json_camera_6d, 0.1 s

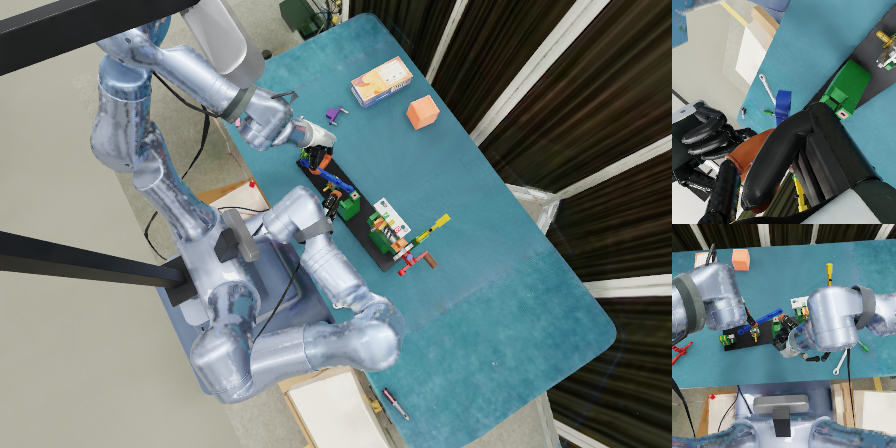R 5 -68 801, 81 -45 38, -12 50 86, 15, tips -34 96 110, -57 111 137, -43 77 79, -57 76 66, -73 78 56. L -42 -130 830, 18 80 58, 42 -59 69, 8, tips 11 98 112, 34 113 138, 30 83 80, 44 81 69, 59 84 56. Camera 1051, 0 -24 -97
{"right": {"position": [0.005, -0.068, 0.801], "rotation": [0.574, 0.742, -0.345, -0.123, 0.495, 0.860], "gripper": 0.015, "thumb": [-0.034, 0.096, 0.110], "index": [-0.057, 0.111, 0.137], "middle": [-0.043, 0.077, 0.079], "ring": [-0.057, 0.076, 0.066], "little": [-0.073, 0.078, 0.056]}, "left": {"position": [-0.042, -0.130, 0.830], "rotation": [-0.888, -0.121, 0.443, 0.423, -0.590, 0.687], "gripper": 0.008, "thumb": [0.011, 0.098, 0.112], "index": [0.034, 0.113, 0.138], "middle": [0.030, 0.083, 0.080], "ring": [0.044, 0.081, 0.069], "little": [0.059, 0.084, 0.056]}}

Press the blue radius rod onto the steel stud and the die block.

{"right": {"position": [0.005, -0.066, 0.801], "rotation": [0.575, 0.741, -0.347, -0.125, 0.498, 0.858], "gripper": 0.020, "thumb": [-0.034, 0.096, 0.110], "index": [-0.057, 0.111, 0.137], "middle": [-0.043, 0.077, 0.079], "ring": [-0.057, 0.076, 0.066], "little": [-0.073, 0.078, 0.056]}, "left": {"position": [-0.042, -0.130, 0.830], "rotation": [-0.888, -0.119, 0.444, 0.423, -0.591, 0.687], "gripper": 0.000, "thumb": [0.011, 0.098, 0.112], "index": [0.034, 0.113, 0.138], "middle": [0.030, 0.083, 0.080], "ring": [0.044, 0.081, 0.069], "little": [0.059, 0.084, 0.056]}}
